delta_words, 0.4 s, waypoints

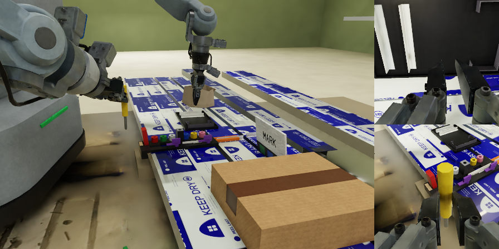R -146 172 637, 22 49 84, 97 0 -26, 13. L 32 297 1064, -9 99 -5, 22 -3 -98, 14. Camera 448, 0 34 94, 100 0 0

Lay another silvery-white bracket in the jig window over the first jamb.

R right 0 tipaway 0 close 13 L right 1 away 57 tipaway 0 open 1
